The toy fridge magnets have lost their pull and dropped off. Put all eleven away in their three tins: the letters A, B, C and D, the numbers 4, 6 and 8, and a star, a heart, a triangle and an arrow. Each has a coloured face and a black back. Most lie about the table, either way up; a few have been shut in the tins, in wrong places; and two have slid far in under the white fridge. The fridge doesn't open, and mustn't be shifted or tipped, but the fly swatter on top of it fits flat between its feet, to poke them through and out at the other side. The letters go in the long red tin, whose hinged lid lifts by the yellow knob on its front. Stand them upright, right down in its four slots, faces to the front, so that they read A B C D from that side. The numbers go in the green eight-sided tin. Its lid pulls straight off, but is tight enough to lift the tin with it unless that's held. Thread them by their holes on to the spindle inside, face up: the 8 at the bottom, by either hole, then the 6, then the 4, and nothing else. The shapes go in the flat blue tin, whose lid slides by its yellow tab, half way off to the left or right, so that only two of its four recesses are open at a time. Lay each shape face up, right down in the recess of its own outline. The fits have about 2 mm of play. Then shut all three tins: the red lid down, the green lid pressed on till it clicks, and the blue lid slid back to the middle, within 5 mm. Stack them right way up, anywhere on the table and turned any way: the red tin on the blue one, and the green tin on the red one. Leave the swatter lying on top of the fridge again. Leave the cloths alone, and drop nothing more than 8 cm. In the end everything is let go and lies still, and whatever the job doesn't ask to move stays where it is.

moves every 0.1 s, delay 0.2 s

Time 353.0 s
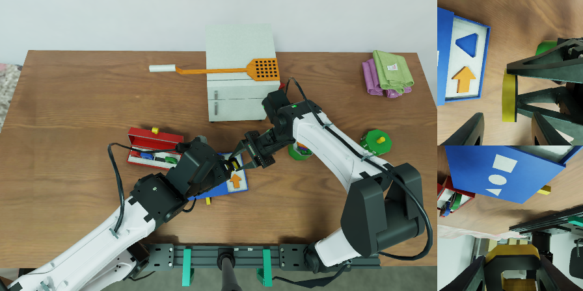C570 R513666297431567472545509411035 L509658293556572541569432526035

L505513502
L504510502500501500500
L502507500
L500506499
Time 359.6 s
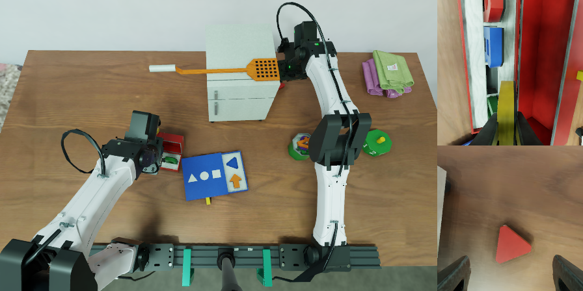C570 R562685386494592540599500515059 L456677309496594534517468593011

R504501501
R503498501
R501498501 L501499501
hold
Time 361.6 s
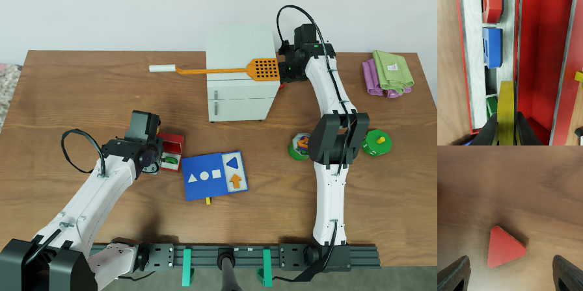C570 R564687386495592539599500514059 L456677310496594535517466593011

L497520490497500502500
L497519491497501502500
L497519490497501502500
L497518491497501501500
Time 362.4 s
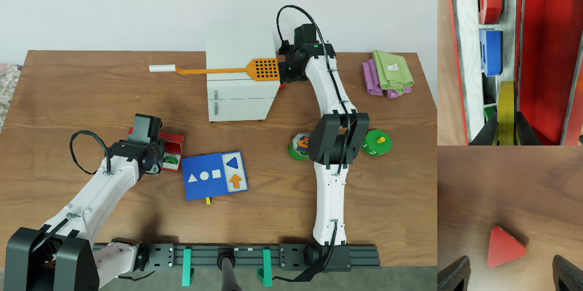C570 R564687386495592539599500514059 L456682311495593535517466592011

L498515490497501501500
L499514489497501501500
L500513487497501501500
L501512486
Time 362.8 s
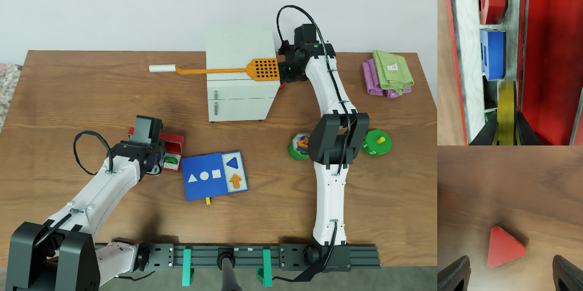C570 R564687386495592539599500514059 L455684310495594535517466593011

L502511485
L504510485
L504508485
L503506486
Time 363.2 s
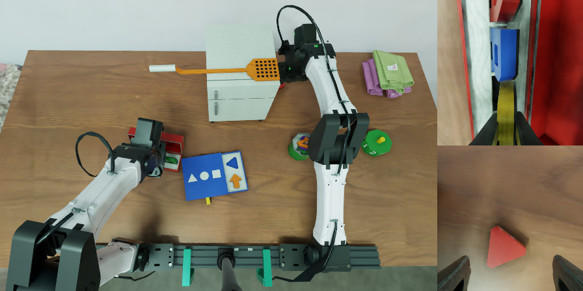C570 R564687386495592539599500514059 L456686308495594533517468593011

L502505488
L502505489
L502505490
L501506491497501500500
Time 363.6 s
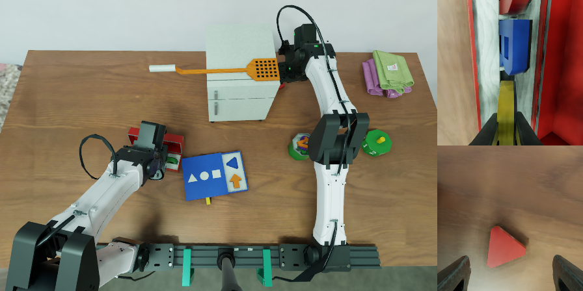C570 R564687386495592539599500514059 L457686307495594533517468593011

L501507493494501499500
L501509495489502499500
L501510499486502498500
L502510498488503497500
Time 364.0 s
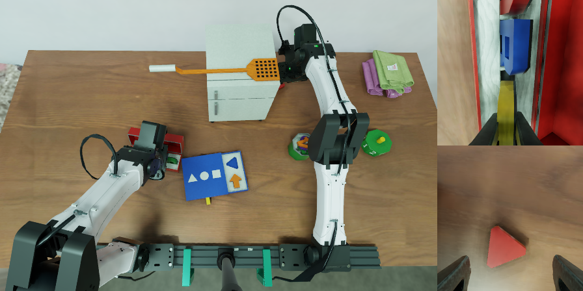C570 R564687386495592539599500514059 L457686307494595530517471594011

L503509499488503495500
L503508499486503495500
L503508499488503496500
L503507499490503496500
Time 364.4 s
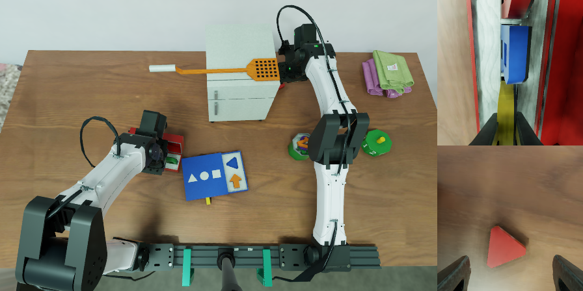C570 R564687386495592539599500514059 L456688309495598517517485597011

L503506499491502496500
L503505499493502496500
L503504498496502497500
L503502497498502497500
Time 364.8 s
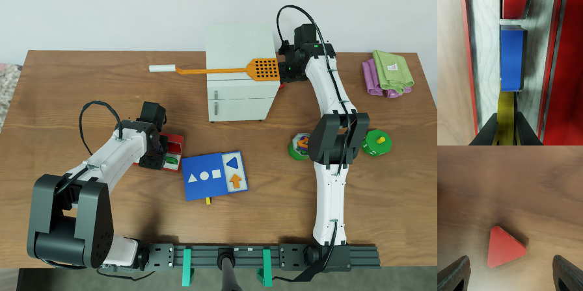C570 R564687386495592539599500514059 L456690309496600507517494598011

L503502497499502497500
L503502497499501498500
L503502497
L502502497
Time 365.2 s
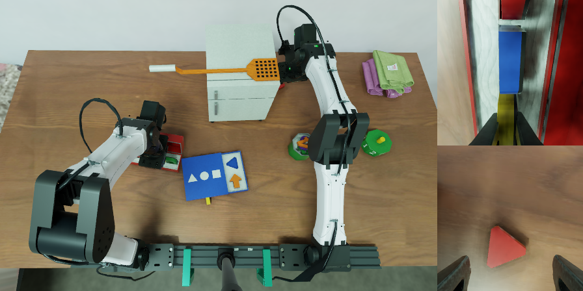C570 R564687386495592539599500514059 L456690309497600506518494598011

L502502497
L502502497
L502502497
L501502497
L501502497
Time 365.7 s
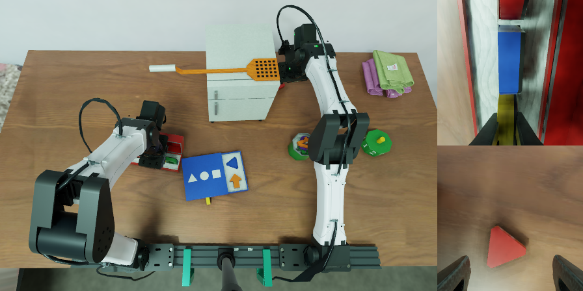C570 R564687386495592539599500514059 L456690309497600506518494598011

L501502497
L501502497
L500502497
L500501497
L500501497
L500501498
L500501498
L500501498
L500501498
R499504499500505501500 L500501498499500500514
R497508499499510501500 L500501498499500500511
R497516497498513501500 L499498502501500500506
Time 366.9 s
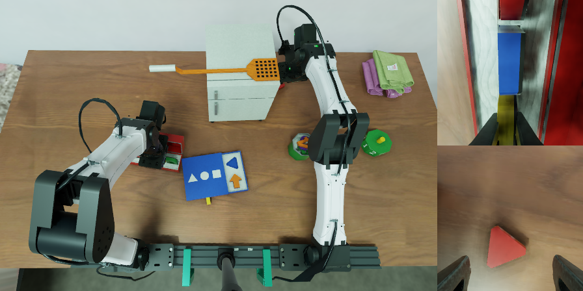C570 R564688386495592539599500513059 L456690309498600506518495598016

R497518499499514500500 L498495507
R496524498499510500500 L497486507503500502500
R495524498499505499500 L497478507503500502500
R496519498 L497464509504500502500
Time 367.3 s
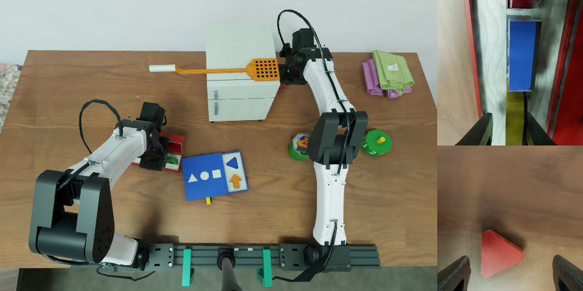C570 R565693386499592539600501502059 L457691307500600503518497598023

R496513499500501499500 L498452513506500501500
R495511499 L499451518508500501500
R495511496 L499457518508501501500
R495505498 L498470516507500502500
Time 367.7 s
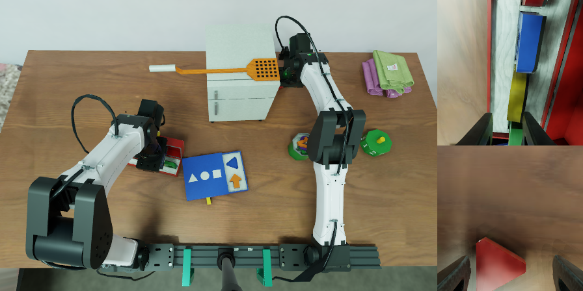C570 R565697386499592540600500501059 L457682305500600499518501598023

R495503499 L498479515508500502500
R495502499 L498483515508500501500
R495503499 L498483514508500501500
R495502499 L498484514507500502500
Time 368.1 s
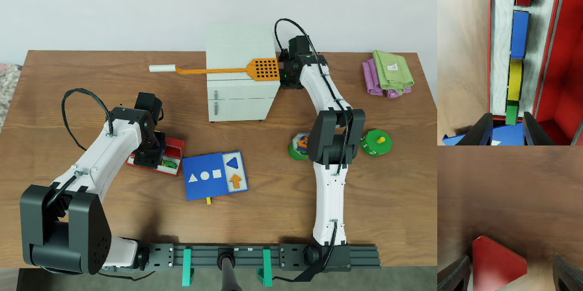C570 R565698386499592539600500501059 L457679305500600499518501598023

R496502499 L498484514507500502500
L497487512506500502500
L496492507504500502500
L497496503
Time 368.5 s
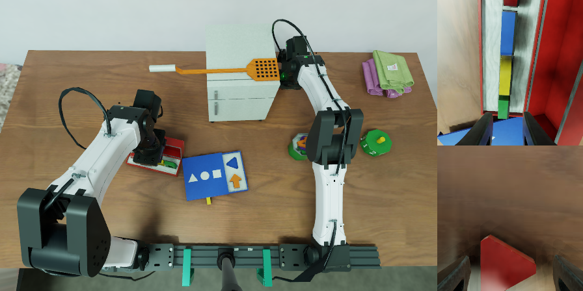C570 R563698386500592539600500501059 L457676308501600503518497598023

L498498502
L499499501
hold
hold
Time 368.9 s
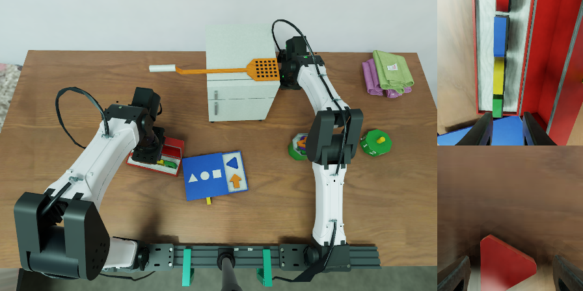C570 R563698386500592539600500501059 L457675309499600505518495598023

hold
hold
R501500500500500500471 L499498501502514500515
R501500500500500500471 L497496502504528500515
R501498501500500501486 L496494504507543502508
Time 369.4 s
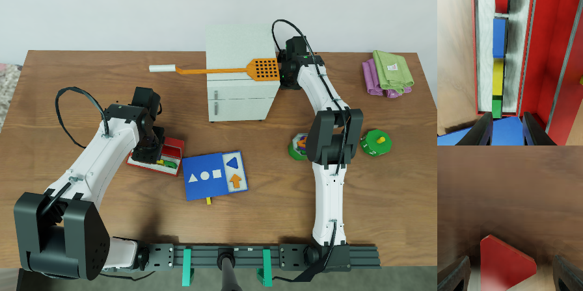C570 R563698386500592539600500501044 L457675309499600505521495598029

R501496502501500501494 L495494505509552503500
R502488503501500501494 L496496504508557505500
R504480503501500500494 L496499502508559507500
R506473497501500500504 L498500502508560509500
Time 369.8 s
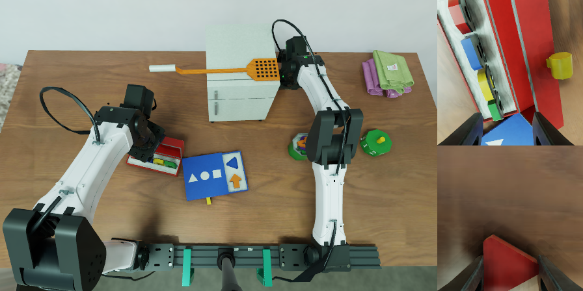C570 R563698386500592539600500501036 L454669313500598518561485578037

R508467495502500501500 L498500501509560511500
R514461483502498500500 L499499502510560513500
R519451476503496500500 L499499502510559514500
R536439475506489500500 L500504501509552514500
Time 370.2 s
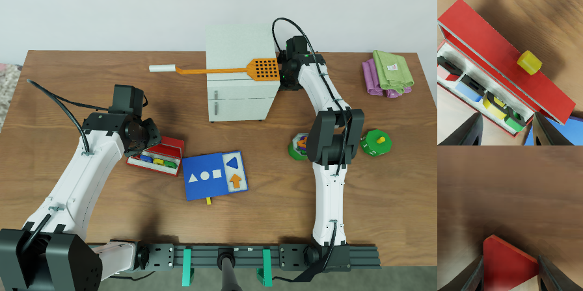C570 R564697381500594534600499501036 L452666317503595531594487531037

R551434476508483501500 L500509501508546514500
R556437474508478501500 L502518497503528508500
R552443471507475501500 L503525495499513502500
R527454461505471500500 L504522493497505498500
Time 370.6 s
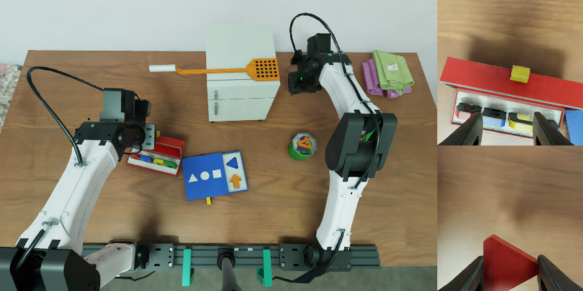C570 R579682372498593537600499509036 L450665320504591541599502486037

R506462455506467501500 L504518492496502497500
R479470447507463501500 L504515493496502497500
R462475442508461502500 L504514494497501497500
R454480440509461502500 L504514494497501497500
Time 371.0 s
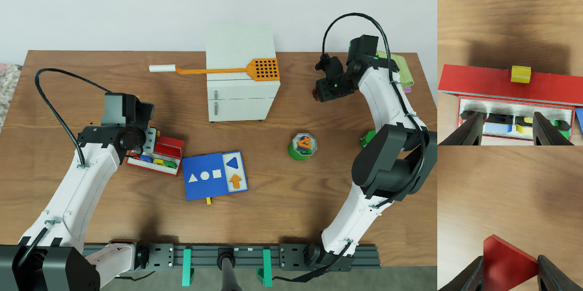C570 R586673356488593535594500534036 L450667319505591541598503482037

R448482440510460502500 L504514493496501497500
R442487443511462503500 L503510495497501497500
R440490446511465503500 L502507497498501498500
R437497454509472504500 L502506498
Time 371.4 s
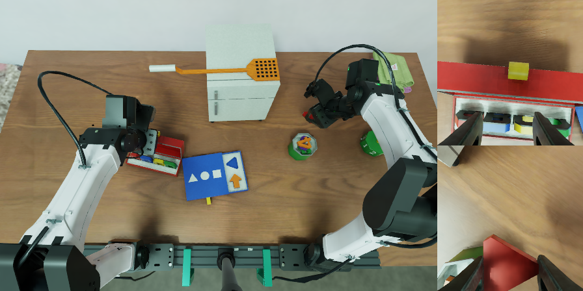C570 R570671332473591532573498568036 L451669318507592539598501482037

R434503460507477504500 L501504499
R430511468504483504500 L500502500
R428516471502487504500
R428518474501491504500
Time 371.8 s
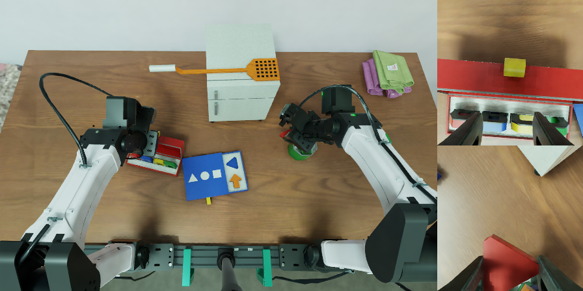C570 R550674321464588531555493583036 L451670318508592538598499481037

R431520474501493502500
R439520477501494502500
R447524479500495501500
R470527486498497500500
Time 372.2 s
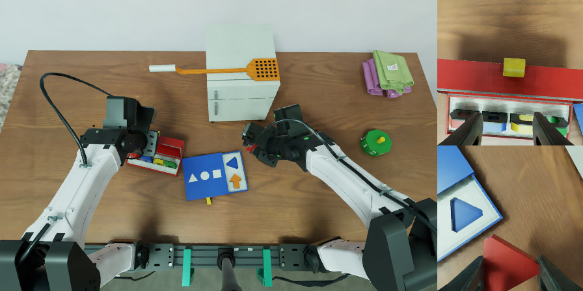C570 R522681313456585530540489591036 L451670318508592538598499481037

R488527490497499499500
R499517496497501499500
R499508498
R498502499
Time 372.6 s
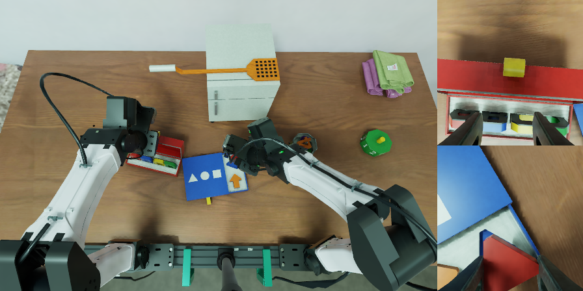C570 R518688310456586528539490592036 L451670318508592538598499481037

R497501499
R497501499
R497501499
R498500499
R498499500
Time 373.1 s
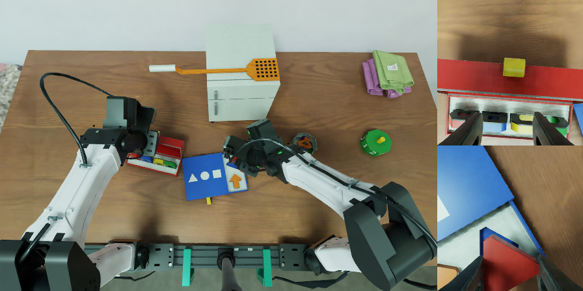C570 R518689310457586527539491592036 L451670318508592538598499481037

R498499500
R498499500
R498498500
R498498501
R498498501
R499498501
R499498501
R499498501
R499498501
R499498502
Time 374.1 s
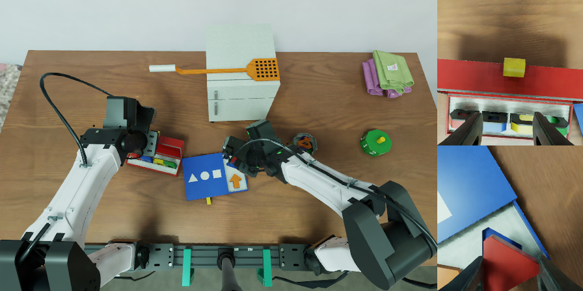C570 R517689309457586526539491592036 L451670318508592538598499481037

R500499501
R500499501
hold
hold
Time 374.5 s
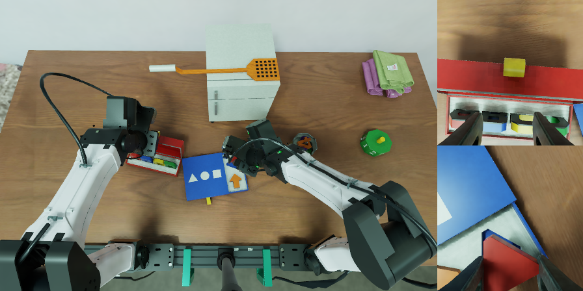C570 R517689309456586526539492592036 L451670318508592538598499481037

R499504502497499499500
R497507503494499498500
R498514502495499498500
R500517500497499499500
R501515499
R501513500
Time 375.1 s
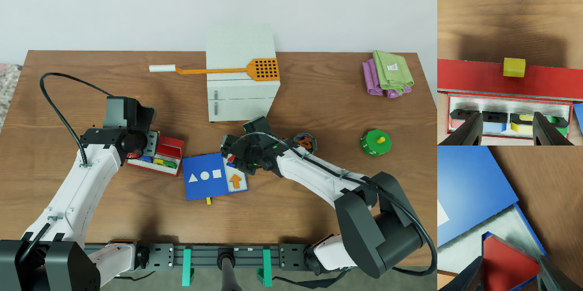C570 R516692310458588521538496592036 L451670318508592538598499481037

R502509499
R503507497
R503505497
R503505497
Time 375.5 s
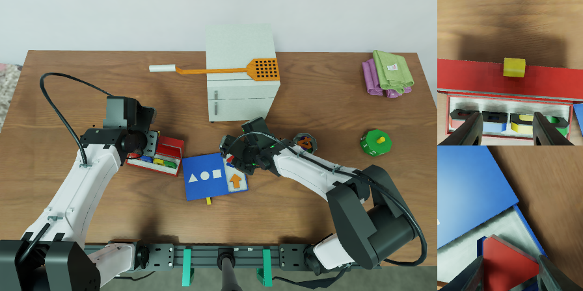C570 R516694311458588521538496592036 L451670318508592538598499481037

R503505497
R503505497
R504506496
R504506496
R503504497
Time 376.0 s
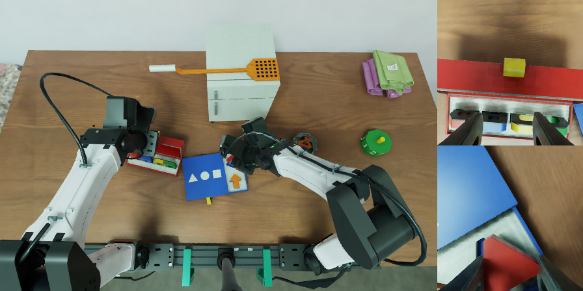C570 R516694311457588521538496592036 L451670318508592538598499481037

R502502499
hold
hold
R502501500501500500500
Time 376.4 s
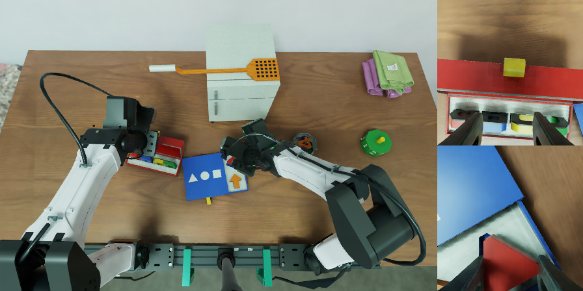C570 R516695310458588520537496593036 L451670318508592538598499481037

R502501500501500499500
R503501500
R504501500500501498500
R504502500
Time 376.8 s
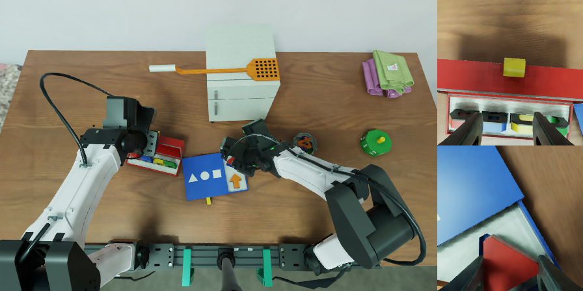C570 R516695310457588521537496593036 L451670318508592538598499481037

R503503500
R503504500
R504505500
R504506500
R504507499499501497500
R504507499499501497500
R504507499499501497500
R506507498498501497500
R507507497498501496500
R508508495497501496500
R509508493496501495500
R509508492496501495500
R510507492496501495500
R510507492496501495500
R509507493496501495500
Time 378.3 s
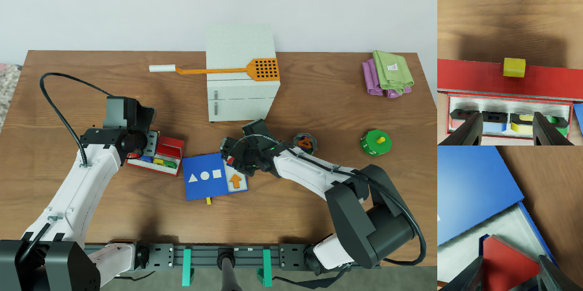C570 R516695310457588521536496593036 L451670318508592538598499481037

R509508493496502495500
R509509493496502495500
R509510494496502495500
R510511493496502495500
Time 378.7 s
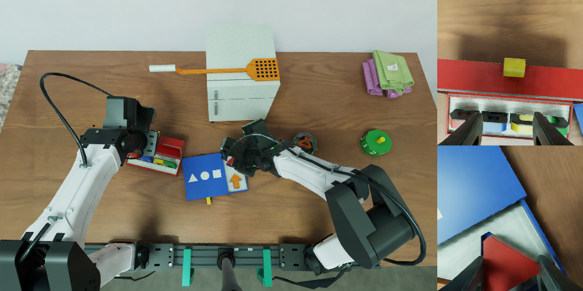C570 R516696309458589519536497593036 L451670318508592538598499481037

R509511493496502495500
R510511493496502495500
R510511493496502495500
R510511493496502495500
R510511493496502495500
R510511493496502495500
R509510493496501496500
R509510493496501496500
R508508494496501496500
R508507495497502496500
R507504496498502496500
R506501497498502496500
R505498498498501497500
R503495500
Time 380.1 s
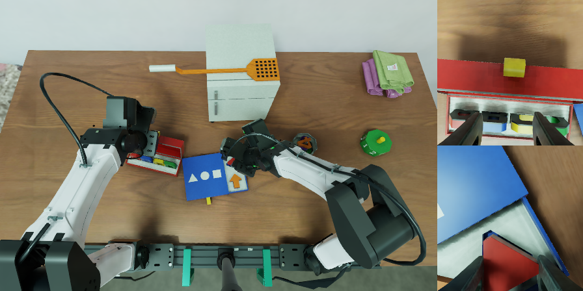C570 R517696308459589518536498593036 L451670318508592538598499481037

R502493502501501498500
R501491504
R501488505503502500500
R500484506504502501500
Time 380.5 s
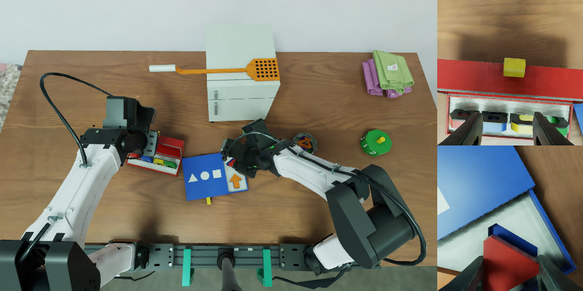C570 R517696307460590516536500593036 L451670318508592538598499481037

R500477508505501503500
R499471509506501504500
R498468511508501505500
R496469512508501506500
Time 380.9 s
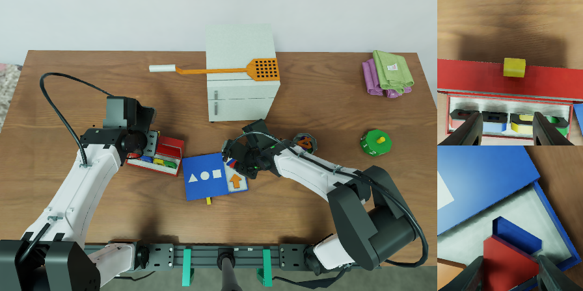C570 R519694306461591516537500593036 L451670318508592538598499481037

R496480510506500505500
R496489508505500504500
R496495507505500503500
R497500505504500503500
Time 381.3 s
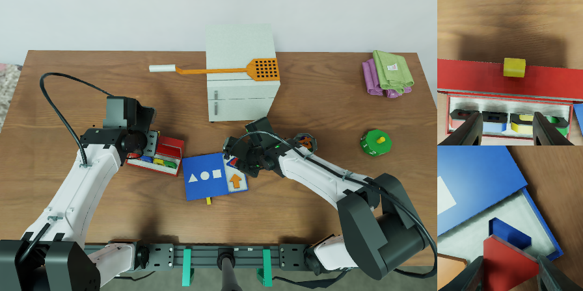C570 R518691308459589519537497593036 L451670318508592538598500481037

R498500503502500502500
R498498503
R497496504
R497495504
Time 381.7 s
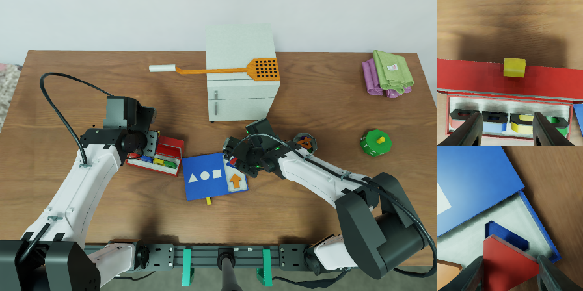C570 R518693308458589520537497593036 L451670318508592538598500481037

R497495504
R497495504
R497494504
R498495504
R498495504
R498495504
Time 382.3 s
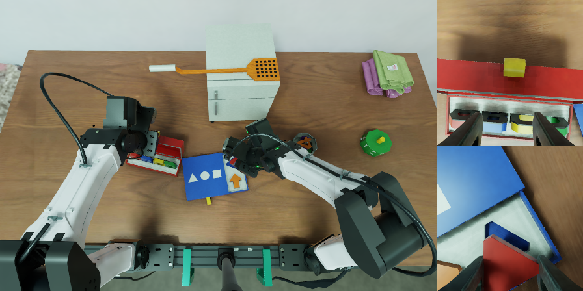C570 R518693308458588520537497593036 L451670318508592538598500481037

R499496503
R499496504
R499496503
R499496503
R498496503
R498496503
R499497502
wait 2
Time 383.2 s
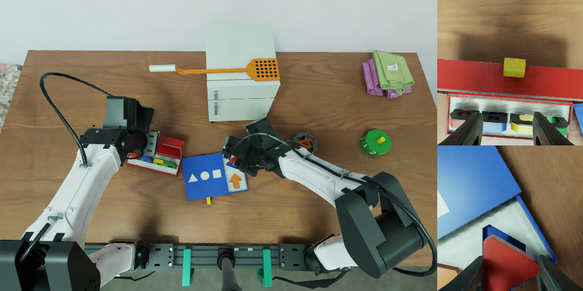C570 R518692309457588521538496593036 L451670318508592538598500481037

hold
R497499500
R494499501
R492500501501500500500
R492502500
R494507497
R496511495
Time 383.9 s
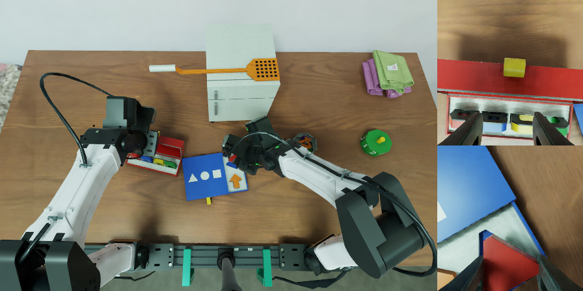C570 R517691311456587523538495592036 L451670318508592538598500481037

R498514495
R499517493497500498500
R500518491496500497500
R501518490496500497500
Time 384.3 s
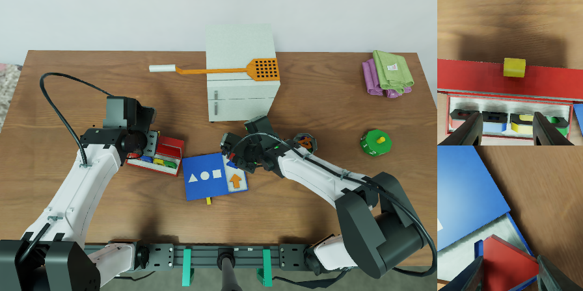C570 R515690312454585525538493592036 L451670318508592538598500481037

R501516489496500497500
R501516489495500497500
R502517488495500497500
R502517488495500497500
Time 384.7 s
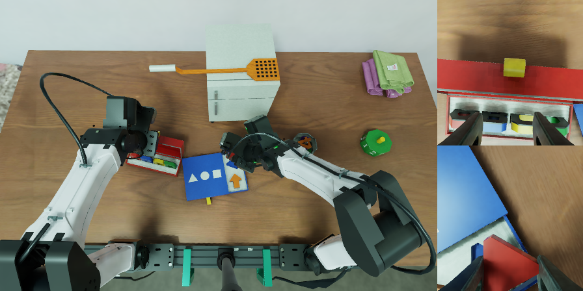C570 R515690313454585526538492592036 L451670318508592538598500481037

R502514489496500497500
R502510492497500498500
R502506496
R502503498
